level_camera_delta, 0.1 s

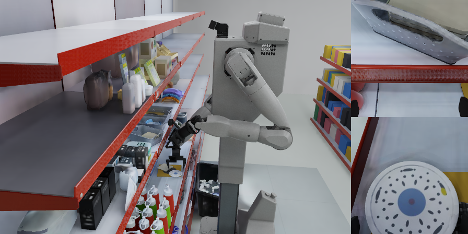R 3 1052 1839, -1 67 -75, -100 2 3, 89. L -37 728 1573, -76 63 14, 17 -2 99, 89. Camera 1073, 0 34 94, 100 0 0

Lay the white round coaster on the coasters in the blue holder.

R498501493500500500499
